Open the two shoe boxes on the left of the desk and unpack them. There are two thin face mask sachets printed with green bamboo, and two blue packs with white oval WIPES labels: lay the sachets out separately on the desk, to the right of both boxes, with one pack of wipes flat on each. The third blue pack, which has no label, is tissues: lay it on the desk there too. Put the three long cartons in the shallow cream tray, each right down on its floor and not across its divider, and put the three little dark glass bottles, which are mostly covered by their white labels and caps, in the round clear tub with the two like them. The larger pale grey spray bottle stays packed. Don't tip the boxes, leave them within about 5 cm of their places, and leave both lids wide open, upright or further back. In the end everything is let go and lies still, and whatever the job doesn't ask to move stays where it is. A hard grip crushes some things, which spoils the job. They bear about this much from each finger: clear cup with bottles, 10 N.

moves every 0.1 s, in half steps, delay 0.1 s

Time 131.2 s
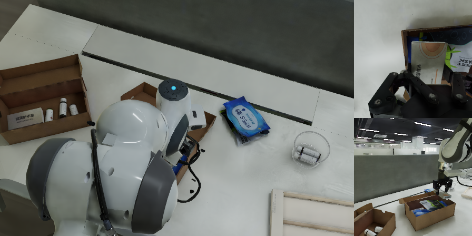C560 R500782386500600503422498562063e473638303

R581502469495544495490
R581502467495544495490
R582502465497544495490
R582504465497544495490
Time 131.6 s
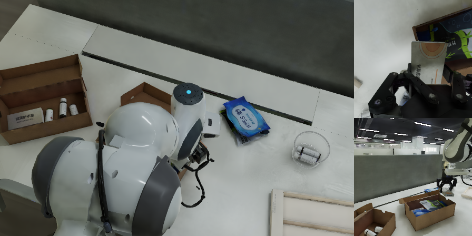C560 R511782382502600503438499579063e475638302

R584504464497546493490
R584504464497546493490
R584506464497546493490
R586506466497544493490
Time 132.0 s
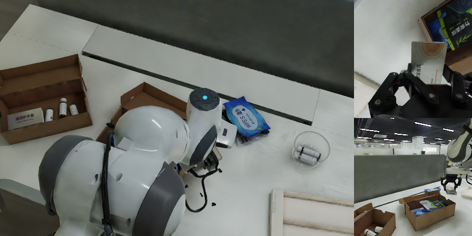C560 R522781377504600502459499591063e476638301

R588506466497544493490
R589508467497544493490
R591510469497544493490
R592512472497544493490
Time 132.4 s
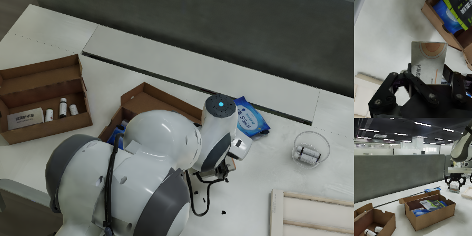C560 R531781372505600502479499598063e478638301

R596514476497544493490
R596520476497546493490
R595524478497546493490
R595528478497536495490
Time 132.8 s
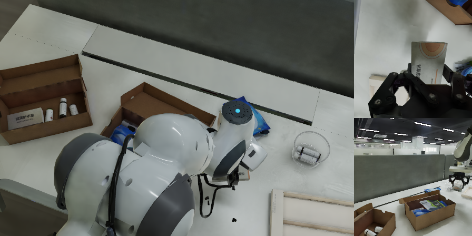C560 R541780367507600501502499600063e480638301

R597530479497526495490
R597534479497516495490
R597536479497510497490
R597540481
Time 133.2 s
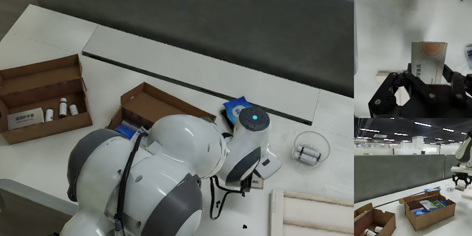C560 R554782362508600499516499599063e485641303

R597542481
R597544481
R595546480
R595548480498494498490
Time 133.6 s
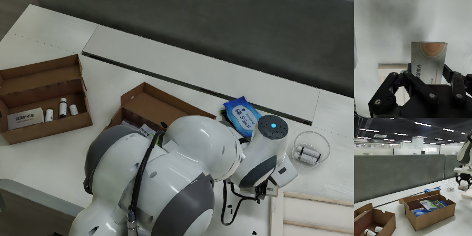C560 R563785358508600499519500598063e489643305

R592550482498494498490
R592550482498494500490
R592550482500494500490
R592550482
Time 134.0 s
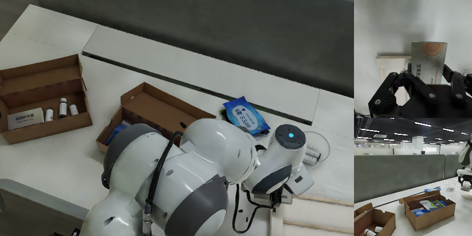C560 R575790353509600498519500598063e496648308

R592550482
R588550483
R579548487
R568544489
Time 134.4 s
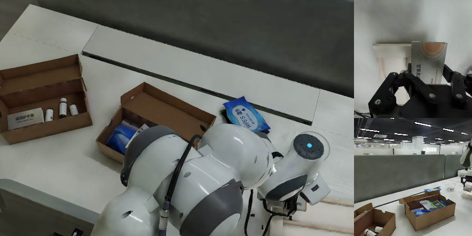C560 R585793350509600499519499598063e501652309

R550538497
R544534497
R539532499
R540530497
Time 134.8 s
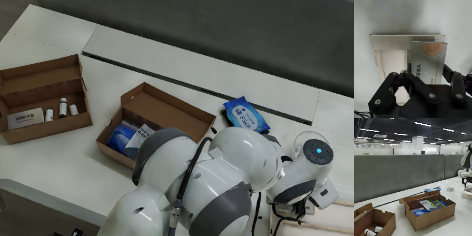C560 R591796348510600499518499598063e505655309

R538530494
R536530494
R534530493498494502490
R534530495497494503490
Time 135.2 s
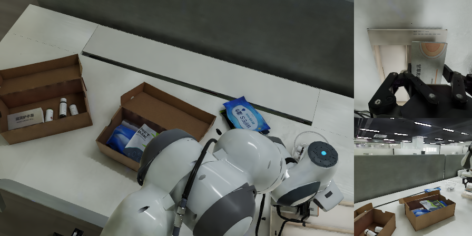C560 R594797347510599499518499598063e507657310

R530528496499494504490
R523526497499496504490
R517524498499496504490
R515522499499496504490
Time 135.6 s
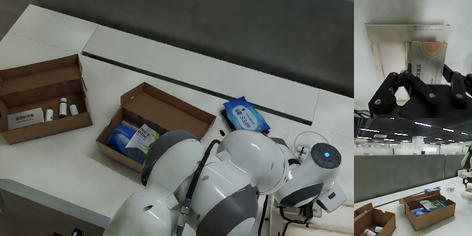C560 R596797347511599499518499598063e509658310

R512522501499494504490
R513522499499494504490
R513520499
R511514498
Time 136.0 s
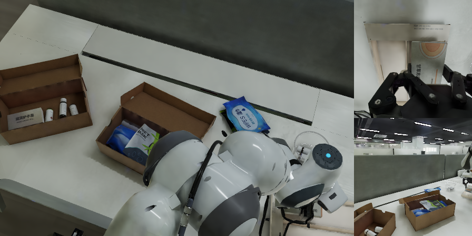C560 R597799347510600499517499599063e510659310

R506508499
hold
R498496502
R496494501
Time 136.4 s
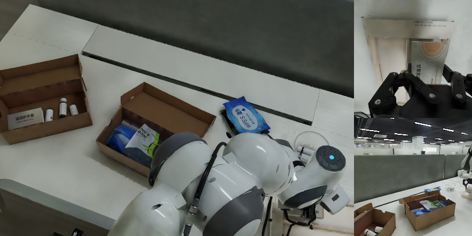C560 R598801347509600499516500599063e511661310

R496496499
R496496499
R496496499
R496496499
R496496499
R496496499
R496496499
R496496499
R496496499
R496496499
R497496497
R497498497
R497500497
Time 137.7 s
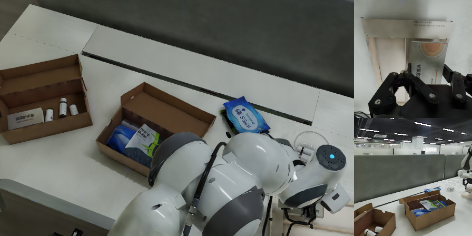C560 R598800347509600499516500599063e511661310

R497500497
R497500497
hold
hold
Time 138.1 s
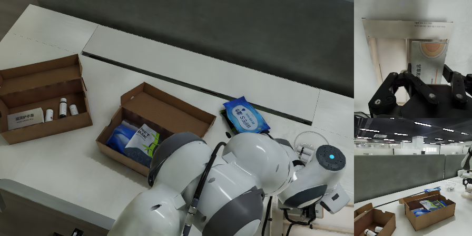C560 R597800347509600499516500599063e511661310

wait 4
R506510501
R510518502
R512524503
R513530505
R513528505
R515530505
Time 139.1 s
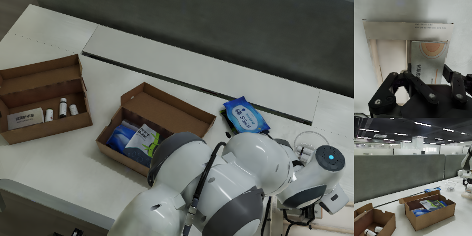C560 R597801346508600499516500599063e511661310

R519532508
R520536511
R520534511
R522530513
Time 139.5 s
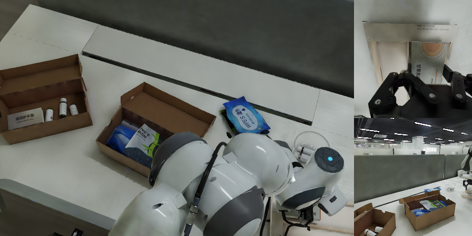C560 R596803345507600498516501599063e512662311

R524524514
R523520515
R523518515
R521518515
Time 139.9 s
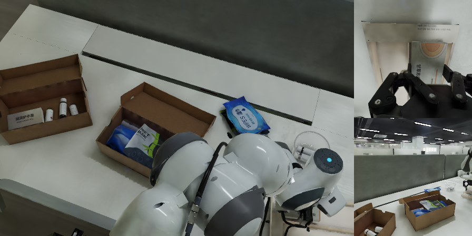C560 R596804346508600498516501599063e512663311

R518518512
R514516509
R509510504
R506502501
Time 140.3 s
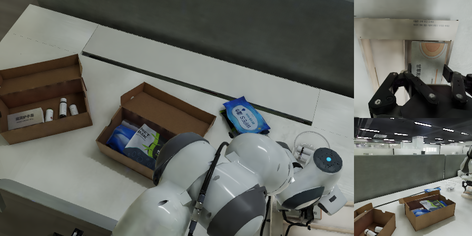C560 R599807348509600498516500599063e513665312

R502496498
R498494498
R497494497
R494494499
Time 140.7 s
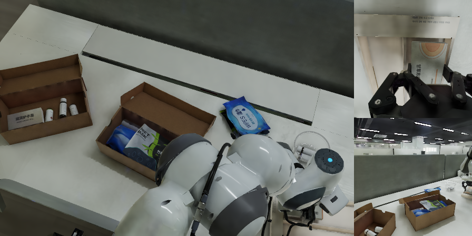C560 R600807347509600499516500599063e514666312

R494494499
R494494499
R494494499
R495494497
R495494497
R495496497
R495496497
R493498496
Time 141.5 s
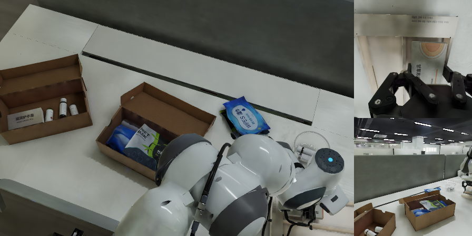C560 R600806348509600499516499599063e514666312

R493500496
R495500497
R497500497
hold
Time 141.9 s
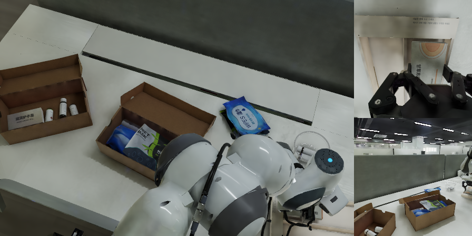C560 R599806347509600499516500599063e514665312

hold
hold
R500500500498500500514
R500500500498500500512
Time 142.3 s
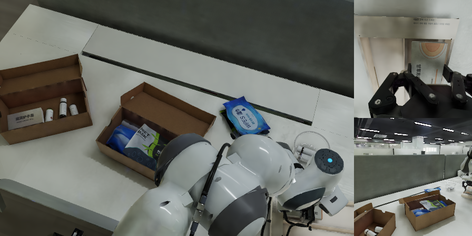C560 R599806347509600499516500599063e514665312

R500500500498500500512
R500500500498500500506
hold
hold
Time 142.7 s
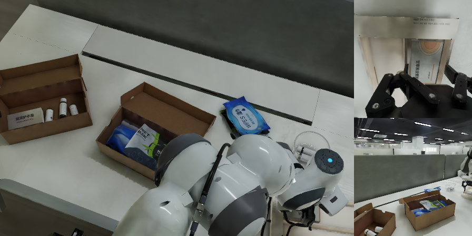C560 R599806347509600499516500599075e514665312

hold
hold
hold
hold
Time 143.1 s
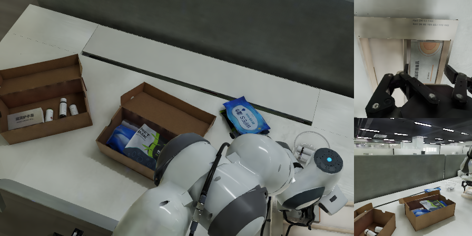C560 R598806347509600499515500599075e513665312

hold
hold
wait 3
R495480503498496500500
R490456506494492499500
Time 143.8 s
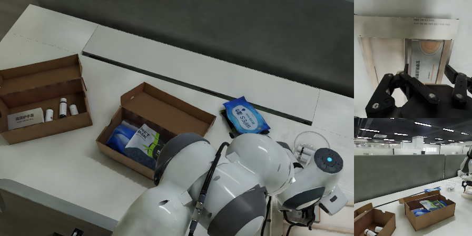C560 R599806347509600498515500599075e512664312

R473444512492486498500
R457438519491484496500
R438448521491484496500
R428458521490484498500
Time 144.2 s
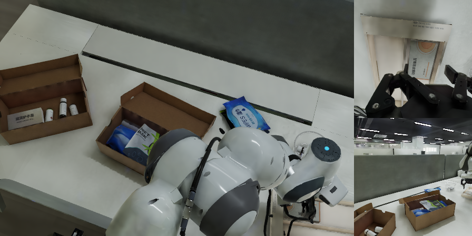C560 R595798350511599494507505600075e508660313

R422468519490486498500
R422474517490486498500
R424476518491486496500
R424476518493486496500
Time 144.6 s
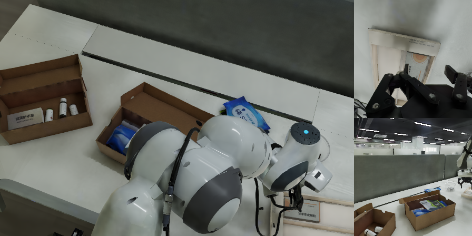C560 R584795355513599490499510599075e500655315

R426476520493486496500
R428474521493486496500
R428474521493486496500
R428474521492486498500
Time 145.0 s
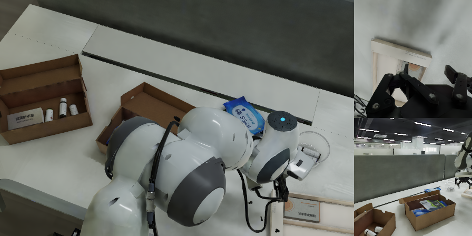C560 R574792359516598486491515598075e492652315

R428474521492486498500
R429474523493486496500
R429474523493486496500
R429474523493486496500
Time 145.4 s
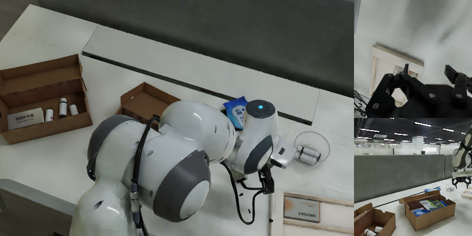C560 R563789363518597483484520597075e486649315

R429474523493486496500
R429474523493486496500
R429474523492486498500
R431474523492486498500
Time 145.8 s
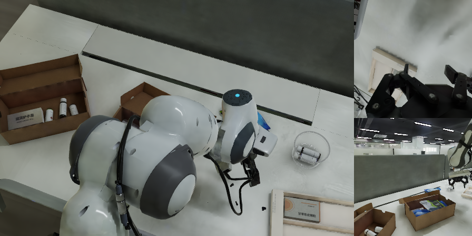C560 R554786367521596480478525594075e481647315

R433474526495486497500
R433474526495486497500
R431476525495486497500
R431476525493486496500
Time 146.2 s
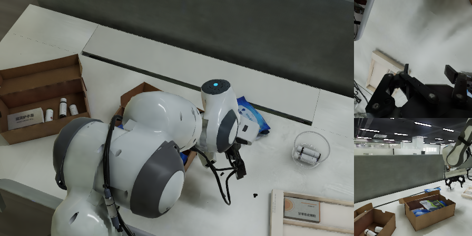C560 R542783372524594477471530591075e475644313

R430478527492486498500
R428480529492484498500
R427482531492484498500
R429484533493484496500
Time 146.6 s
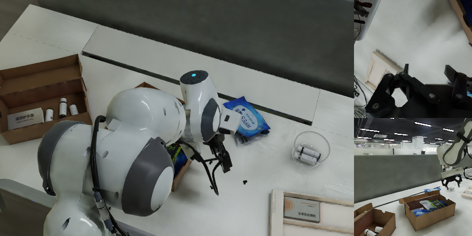C560 R533781375527593474465534587075e471643312

R431486536495484497500
R432486538495484497500
R432486538493486496500
R432488540493486496500
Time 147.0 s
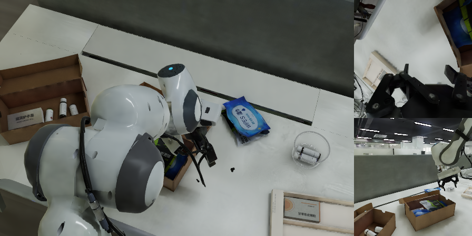C560 R521779379530591473458539582075e467643312

R433490542493484496500
R433492544493484496500
R433494544493484496500
R432498546493484496500
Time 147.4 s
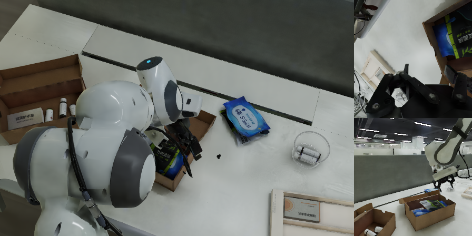C560 R510778383534590471452543577075e463643313

R434502547491484496500
R434506547491484496500
R434510549491486496500
R433512551491486496500
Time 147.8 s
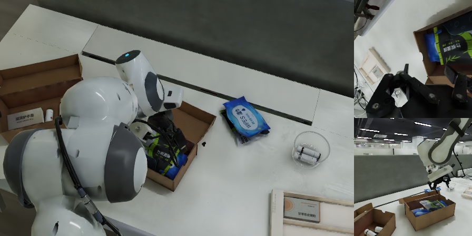C560 R499776387537588470447547571075e460644314

R433512551491484494500
R433512553491484494500
R431512552491484496500
R431512552491484496500
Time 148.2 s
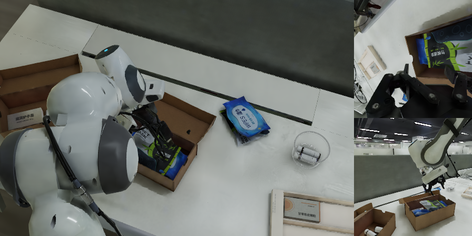C560 R490776391541586469443550565075e456646316

R431514552491484496500
R431514552491484496500
R429514552490484498500
R429516552490484498500
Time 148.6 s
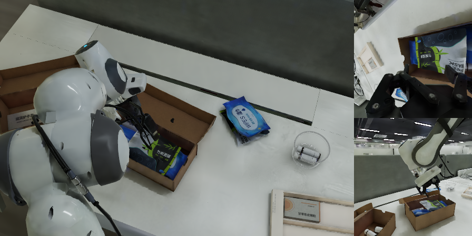C560 R478776396545583469439555558075e452649320

R427516551490482498500
R427516551488482497500
R429516550488482499500
R438516548490482500500
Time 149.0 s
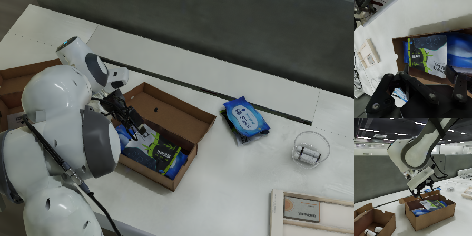C560 R468776400549581468437558552075e448653323

R447516543489484502500
R465516535491488502500
R470516532491488502500
R473516531493490503500
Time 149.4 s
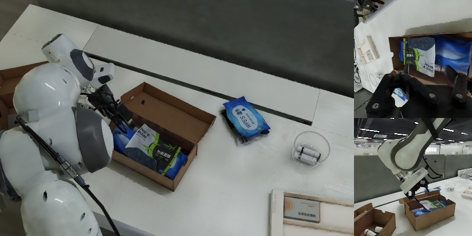C560 R462776403552580468436560548075e445656325

R471516528493490503500
R472516526493490503500
R472516524493488503500
R472516524493488503500
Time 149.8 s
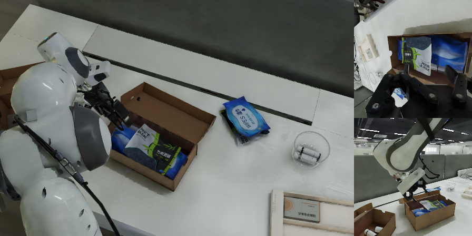C560 R459776405553579469435561546075e444658326

R472516524493490505500
R477516521493492505500
R483516521493492505500
R486516517495494505500
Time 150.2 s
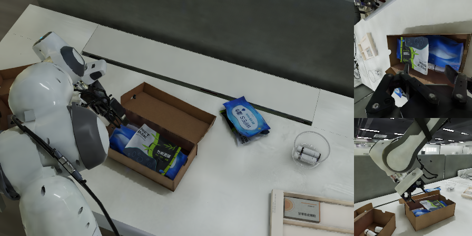C560 R457776406554578469435562544075e443659327

R488518516495494505500
R489516514495494505500
R487516513495494505500
R489516512497496505500
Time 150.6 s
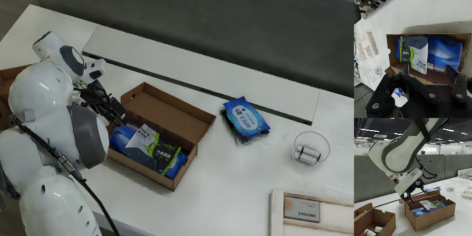C560 R457776407554578469434562542075e442660328

R492512508
R497508505
hold
hold
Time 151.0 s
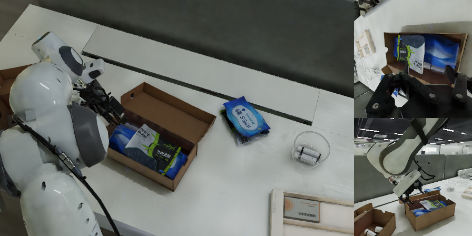C560 R456778408554578469433562540075e442662329

hold
R497498495
R495498495
R495498495
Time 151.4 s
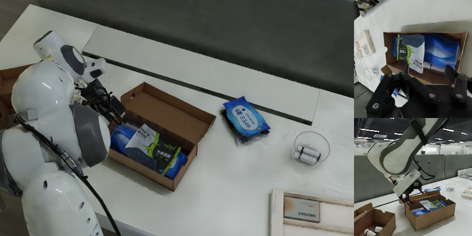C560 R456778408553579469432561541075e443662330

R497498495
R499498496
R501496496
R501496496
R501496496
R501496496
R501496496
R501498496
R501498496
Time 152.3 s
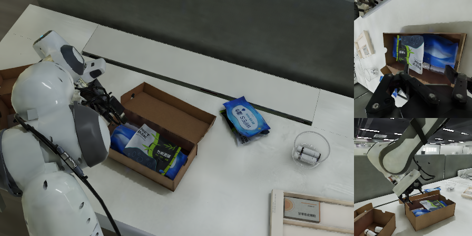C560 R456778408552579468432561541075e443662329

hold
R501500496
hold
hold
hold
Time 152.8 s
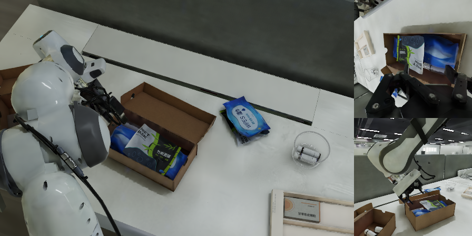C560 R456778408552579468432561541075e443661329

hold
hold
hold
R509520496498498498460
R517540487499498496460
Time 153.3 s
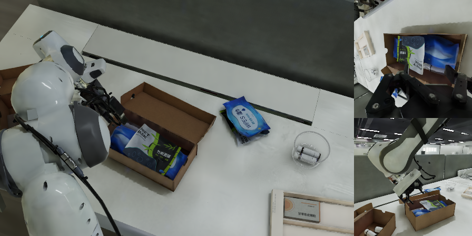C560 R456778407552579468432561541071e443661329

R526554485497496493460
R532564487500496492466
R534562495502496492475
R533556499504496493484
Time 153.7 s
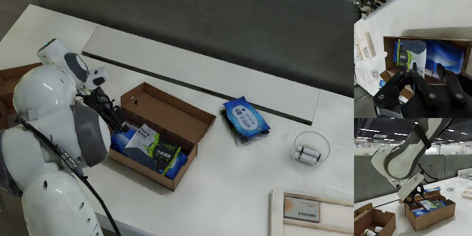C560 R458783403553578466433563539039e443662330

R534548504506496493494
R532542505506498493500
R526532510505498495500
R526528510505498495500
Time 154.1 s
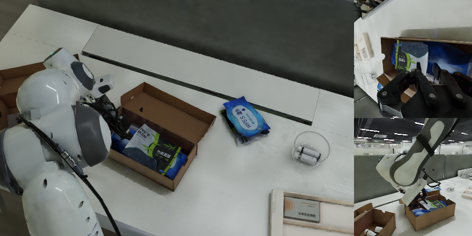C560 R462789400553577465433564538027e443663330

R526528510505498495500
R528528510505498495500
R524524512505496495500
R526522512507496495500
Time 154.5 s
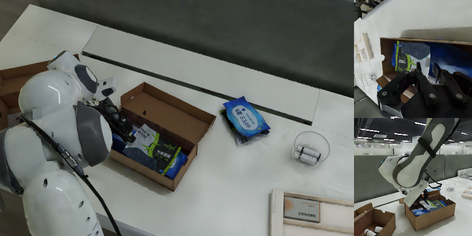C560 R464791399553577465433564538027e443663331

R526518512507496495500
R527516508505498495500
R527512508505498495500
R522510511505498495500
